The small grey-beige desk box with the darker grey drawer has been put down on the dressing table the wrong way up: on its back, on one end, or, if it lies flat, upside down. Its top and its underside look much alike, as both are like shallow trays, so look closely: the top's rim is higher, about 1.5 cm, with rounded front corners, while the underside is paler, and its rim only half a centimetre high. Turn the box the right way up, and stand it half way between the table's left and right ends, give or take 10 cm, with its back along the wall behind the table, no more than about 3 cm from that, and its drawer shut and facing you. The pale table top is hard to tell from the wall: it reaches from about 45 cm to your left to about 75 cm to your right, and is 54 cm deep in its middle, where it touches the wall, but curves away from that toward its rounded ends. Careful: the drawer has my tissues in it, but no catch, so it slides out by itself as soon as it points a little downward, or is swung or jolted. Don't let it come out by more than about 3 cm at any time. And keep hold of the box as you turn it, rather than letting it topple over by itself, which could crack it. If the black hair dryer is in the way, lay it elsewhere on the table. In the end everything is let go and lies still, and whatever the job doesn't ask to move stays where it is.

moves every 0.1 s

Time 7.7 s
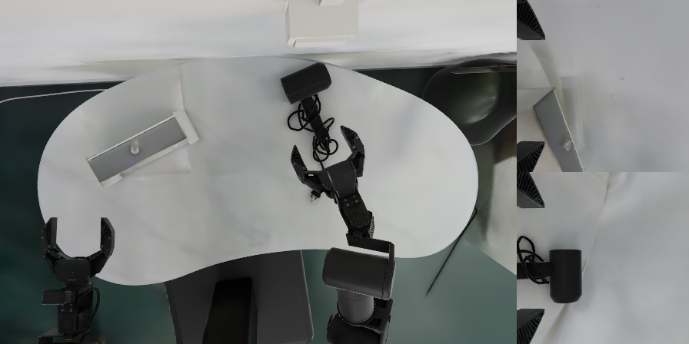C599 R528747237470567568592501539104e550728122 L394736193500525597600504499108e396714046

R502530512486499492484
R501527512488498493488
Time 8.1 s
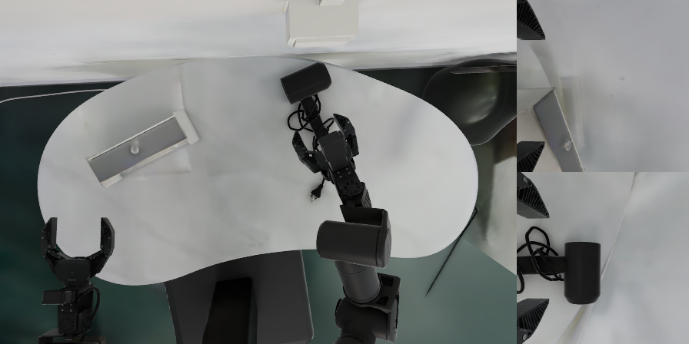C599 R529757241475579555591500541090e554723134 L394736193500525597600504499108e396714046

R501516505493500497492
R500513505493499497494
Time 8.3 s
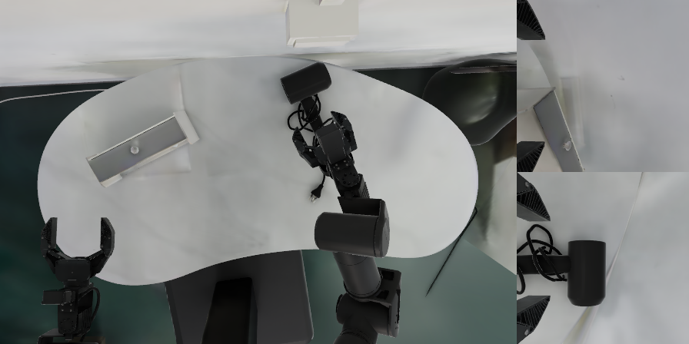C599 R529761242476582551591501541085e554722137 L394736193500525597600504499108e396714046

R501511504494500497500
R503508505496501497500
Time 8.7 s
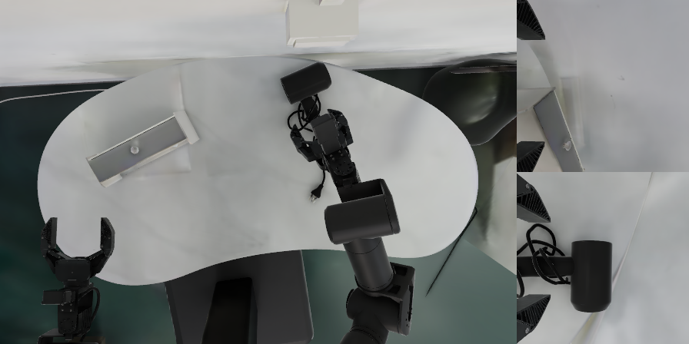C599 R529764243478586547591500542084e559717142 L394736193500525597600504499108e396714046

R506504504497500498500
R501507503497500499500
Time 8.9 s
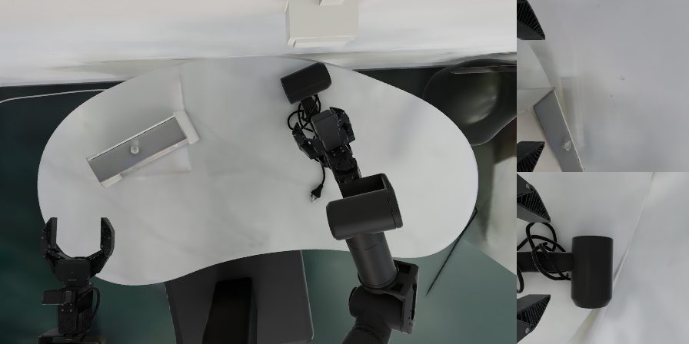C599 R530765243479587545591500542084e559715144 L394736193500525597600504499108e396714046

R501507502497500498500
R501503501
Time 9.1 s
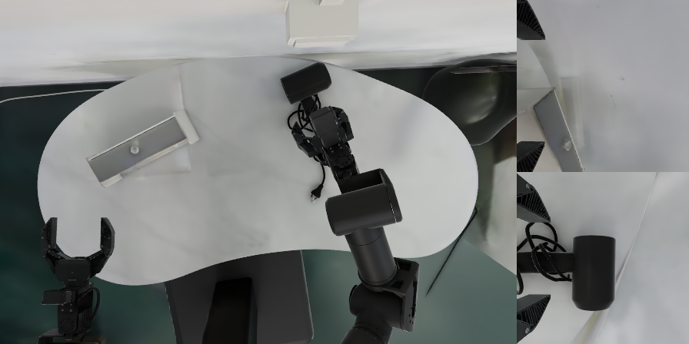C599 R530766244480588543591500542084e559714145 L394736193500525597600504499108e396714046

R502500501
hold
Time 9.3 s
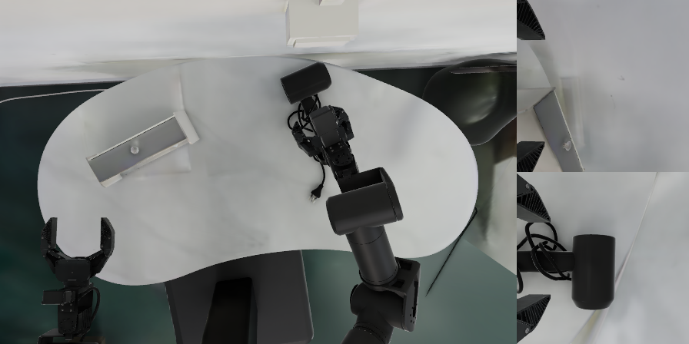C599 R530766244480588543591500542084e560714145 L394736193500525597600504499108e396714046

hold
hold
R500507503501500501500
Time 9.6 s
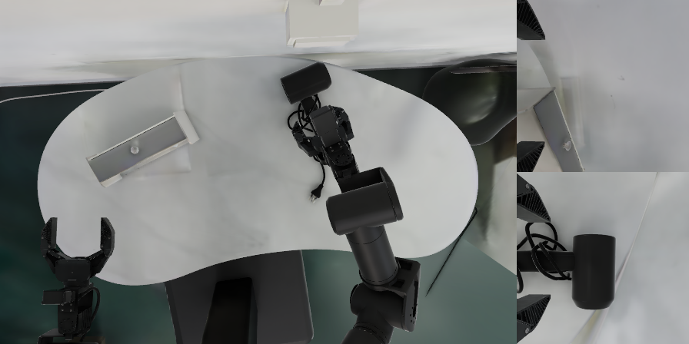C599 R530767244480588544591500542084e560714145 L394736193500525597600504499108e396714046

R498514505503500501500
R497525504504500502500
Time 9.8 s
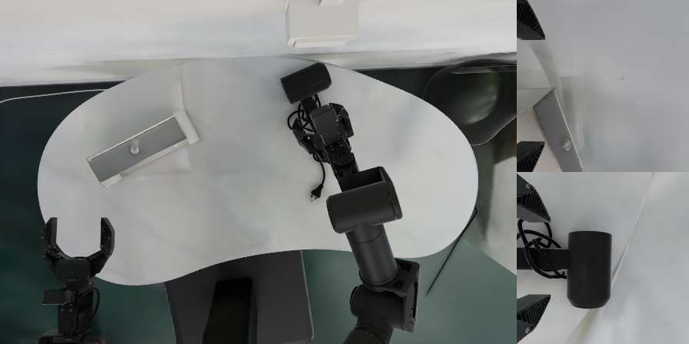C599 R530769246479586547591499542084e560715144 L394736193500525597600504499108e396714046

R495530505504500503500
R496529503502500502493
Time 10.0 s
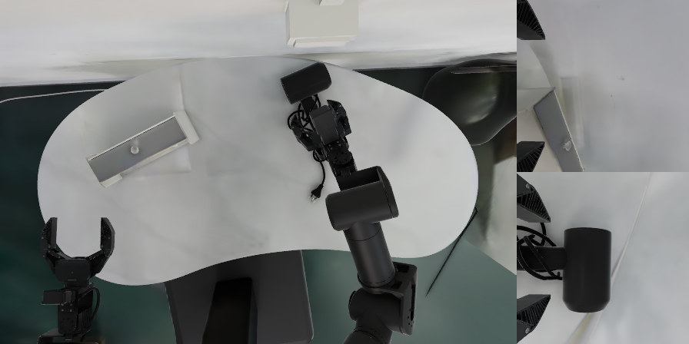C599 R529774248478584550591499541083e559717141 L394736193500525597600504499108e396714046

R495524502500500501493
R495517502500500501492e500499501
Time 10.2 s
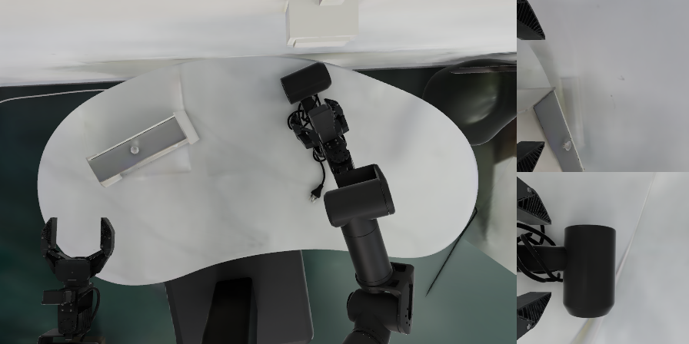C599 R528779249477584550591500541078e559717141 L394736193500525597600504499108e396714046

R495513502e501498503
R501506503500500499460
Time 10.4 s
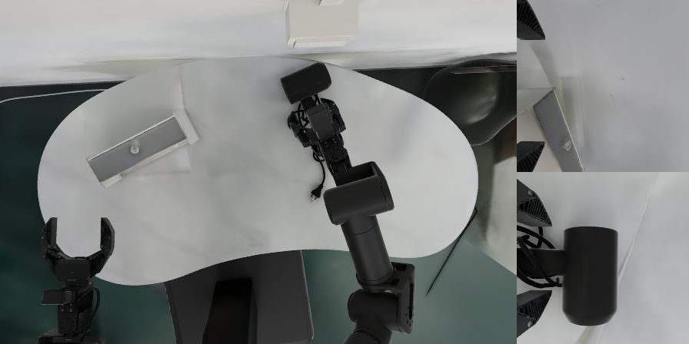C599 R527781249477584550591500542071e559717141 L394736193500525597600504499108e396714046

R500501501500500499460
R501500501500500500460
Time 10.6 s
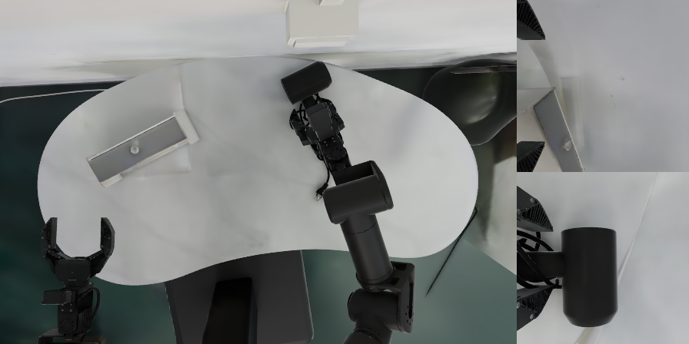C599 R527781249477584550591500542065e559717141 L394736193500525597600504499108e396714046

R501500500500500500460
R501500500500500500460
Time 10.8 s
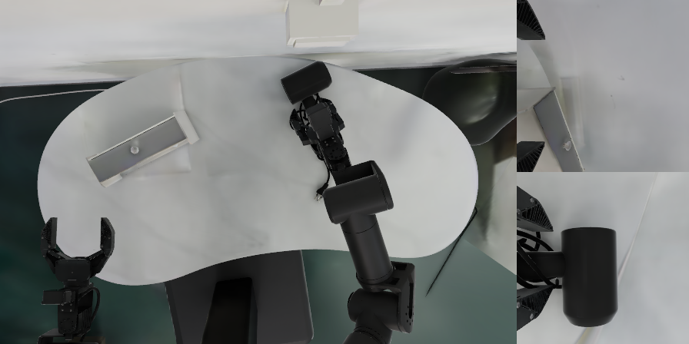C599 R527781249477584550591500542065e559717141 L394736193500525597600504499108e396714046

R500501500500500500460
R501494499
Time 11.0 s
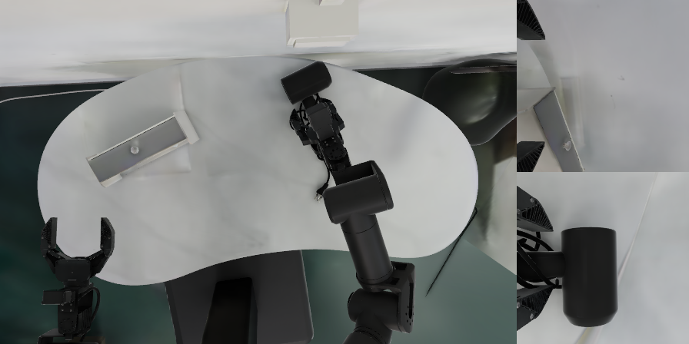C599 R527781249477584550591500542065e559717141 L394736193500525597600504499108e396714046

R502488498
R503483499
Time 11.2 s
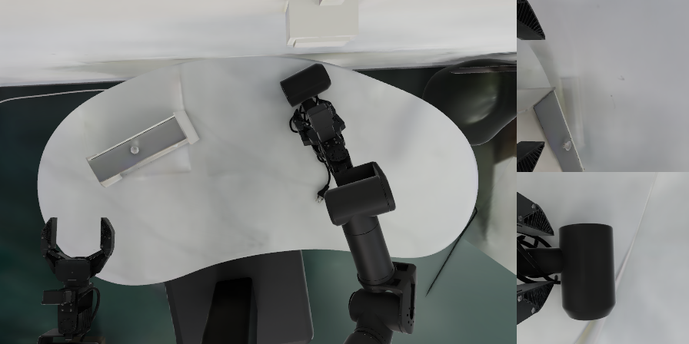C599 R528779248478584549591500541050e560716141 L394736193500525597600504499108e396714046

R502482499500500500460
R501488500501500500460
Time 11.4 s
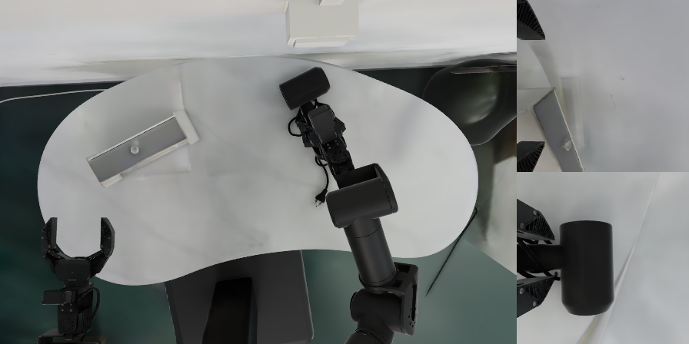C599 R529777247478585548591500541044e560716141 L394736193500525597600504499108e396714046

R500490505502500500460
R499494504502500501460
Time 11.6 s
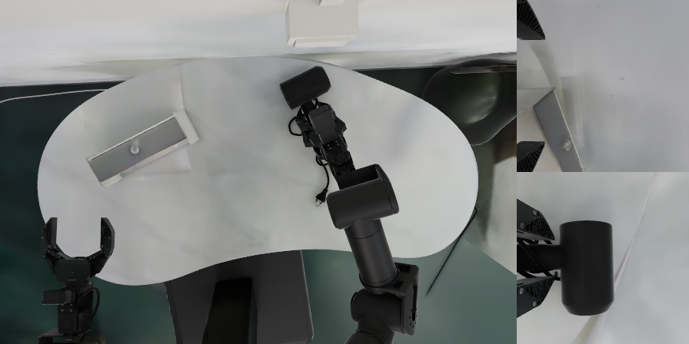C599 R529776247478585549591500541044e560716141 L394736193500525597600504499108e396714046

R499495504
R499495504
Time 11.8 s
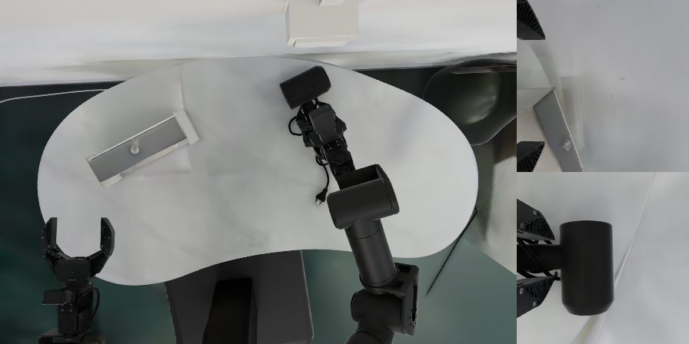C599 R529776247478584549591500541044e560716141 L394736193500525597600504499108e396714046

R499495503
R499496503
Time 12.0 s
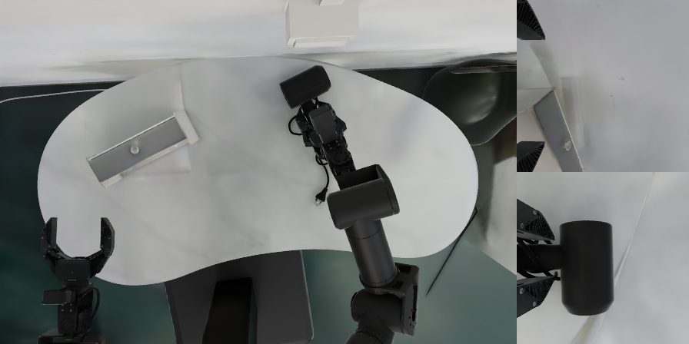C599 R529775248477584549591500541044e561716141 L394736193500525597600504499108e396714046

R499497502
hold
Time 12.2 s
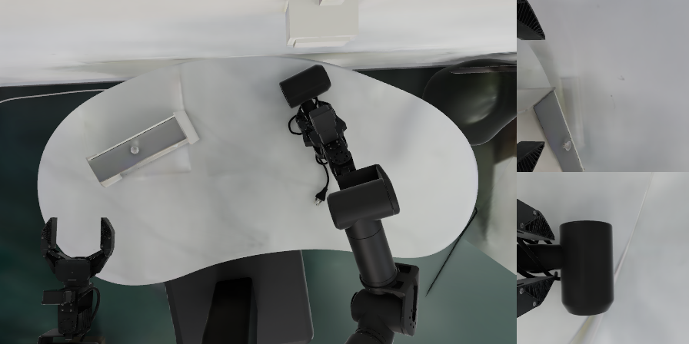C599 R529775248477584550591500541044e561716141 L394736193500525597600504499108e396714046

hold
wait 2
R506499498
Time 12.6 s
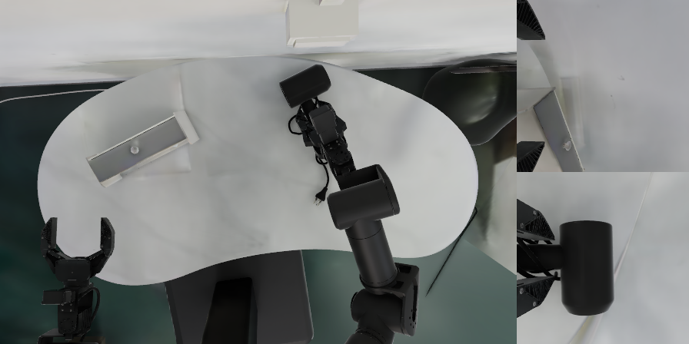C599 R529775248477584550591500542044e561716141 L394736193500525597600504499108e396714046

R512498495500501500490
R525498489500503499490
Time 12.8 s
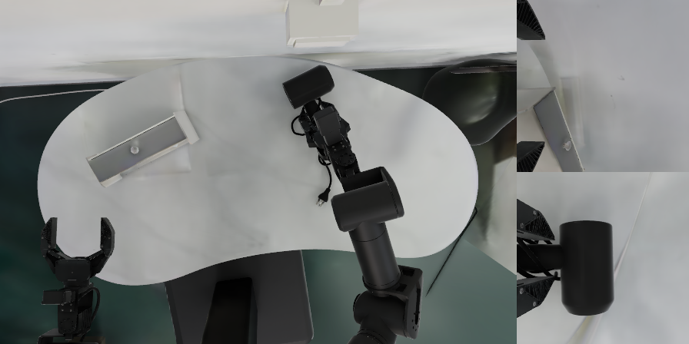C599 R531774247477583550591500541044e563715139 L394736193500525597600504499108e396714046

R532498485499504499490
R526500488499503499490
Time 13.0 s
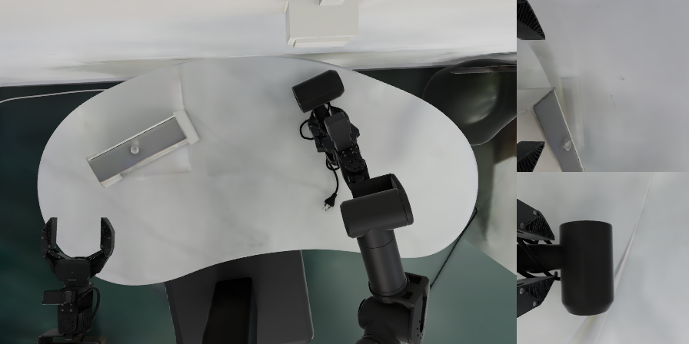C599 R538773244479584551592500538044e565715136 L394736193500525597600504499108e396714046

R525500489499503500490
R527499485500504500490
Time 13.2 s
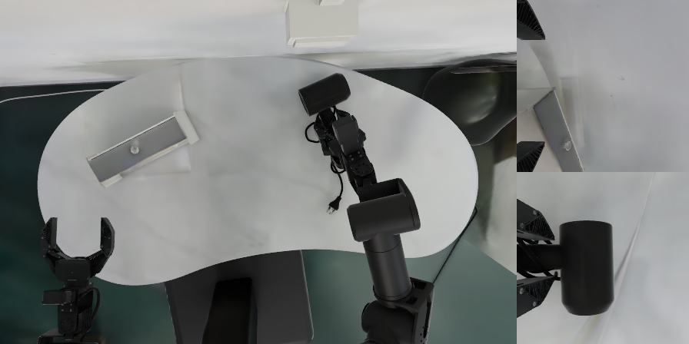C599 R542773242479584551593501537044e567714133 L394736193500525597600504499108e396714046

R528500488500504499490
R527503488499503499490e516491485
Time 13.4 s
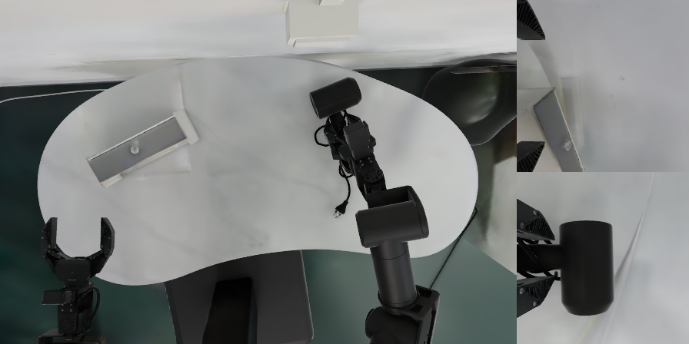C599 R546772240481583552594501534044e569713130 L394736193500525597600504499108e396714046

R530505485499504500490e517490482
R531506488500504499490
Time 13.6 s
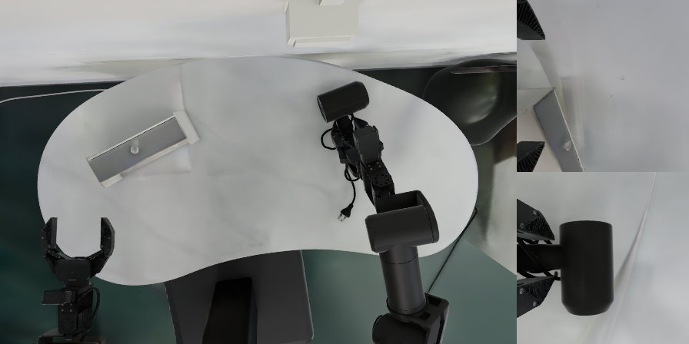C599 R552772238482583552595500532044e572711127 L394736193500525597600504499108e396714046

R529509487499504499490
R527510486499504500490
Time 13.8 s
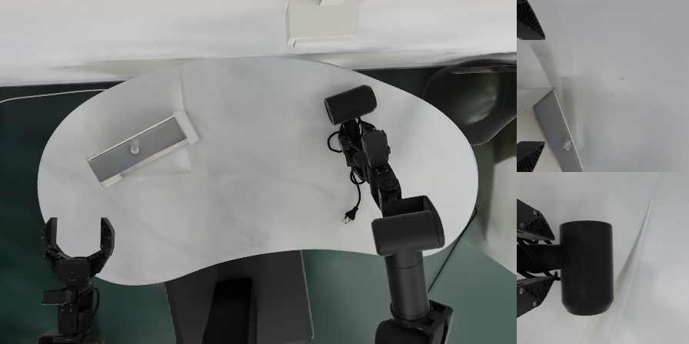C599 R557774235483583553595500530044e574711124 L394736193500525597600504499108e396714046

R528510486499504499490
R523510489499503499490
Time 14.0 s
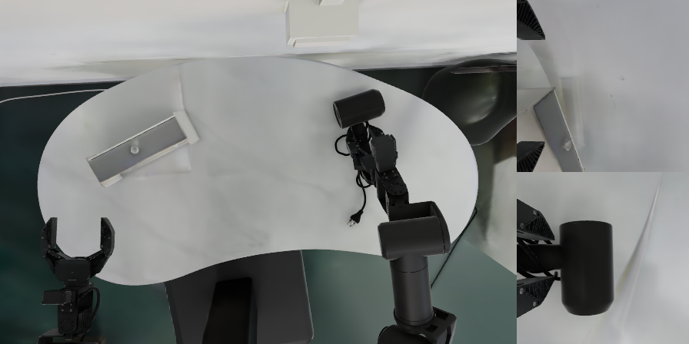C599 R562775233485583553596500528044e575710121 L394736193500525597600504499108e396714046

R518509491
R515508492
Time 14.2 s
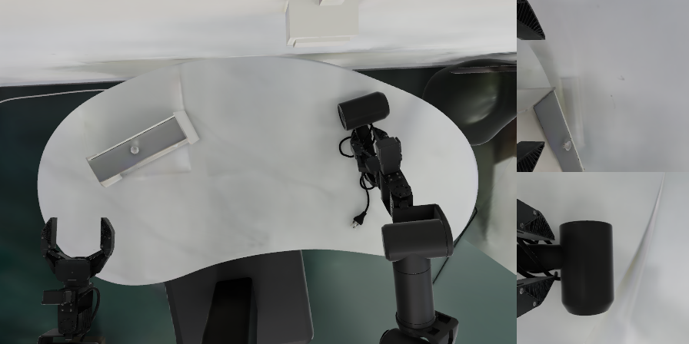C599 R564776232485583553596500527044e575710119 L394736193500525597600504499108e396714046

R513507493499502500490
R510506495
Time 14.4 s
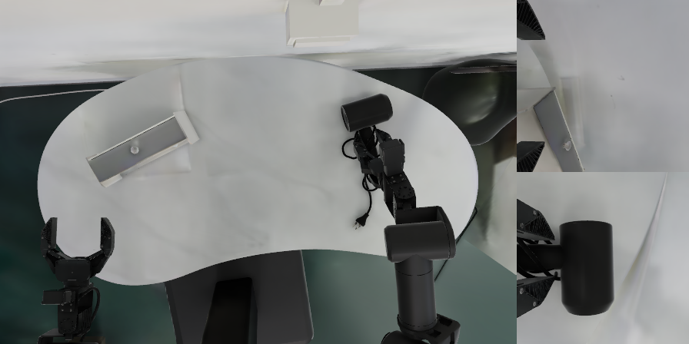C599 R566777231485584553597500526044e576709118 L394736193500525597600504499108e396714046

R507506497
R505508497
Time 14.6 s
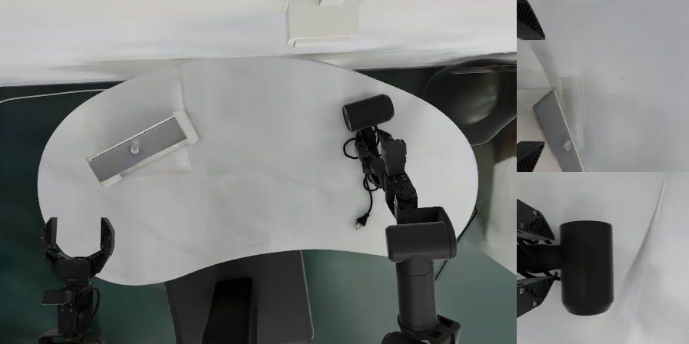C599 R567778231485583553597501526044e576709118 L394736193500525597600504499108e396714046

R506509496
R504508496
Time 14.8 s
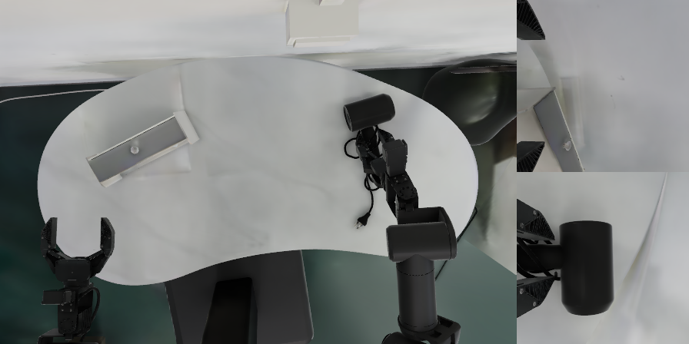C599 R568778231485583554597500526044e576709118 L394736193500525597600504499108e396714046

R504509495
R505510494
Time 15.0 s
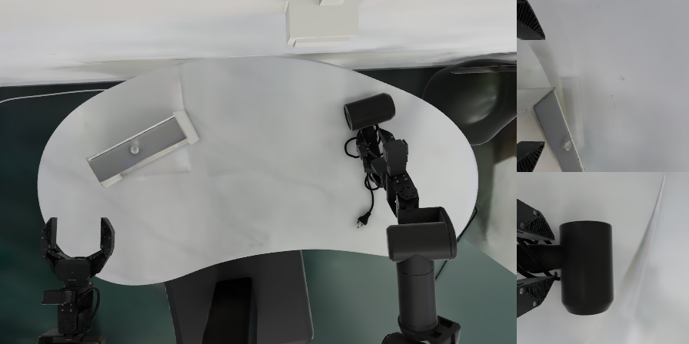C599 R568778231485583554597500526044e576709117 L394736193500525597600504499108e396714046

R504510493498501499535
R504510492498501499535
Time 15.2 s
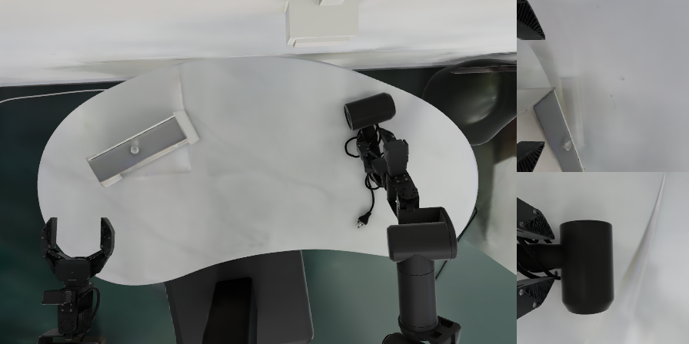C599 R569779231486583554597500526055e576709117 L394736193500525597600504499108e396714046

R503510492498501499531
R501508493498500500514
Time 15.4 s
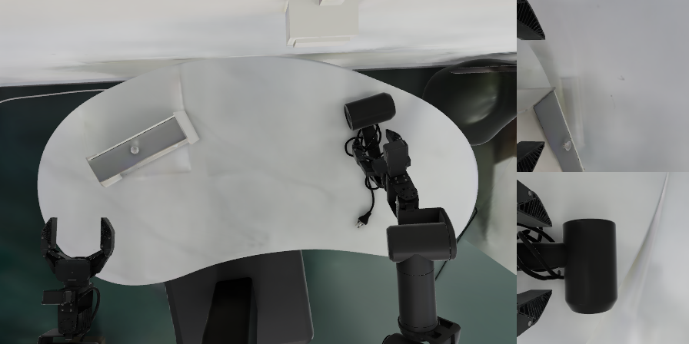C599 R569779231486583554597500526076e576709117 L394736193500525597600504499108e396714046

R501507495
R502506495
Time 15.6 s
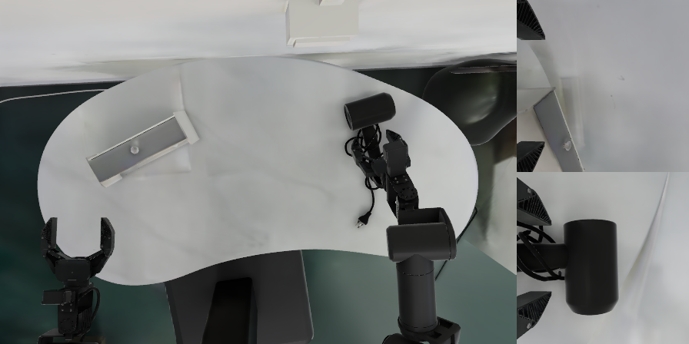C599 R569780231486583554597500526078e576709117 L394736193500525597600504499108e396714046

R502505496
R501505496
R501505496
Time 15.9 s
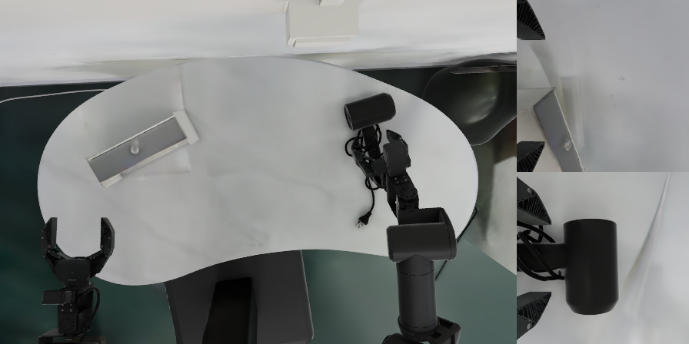C599 R569780231486583554597500526078e576709117 L394736193500525597600504499108e396714046

R501504496
R501504497
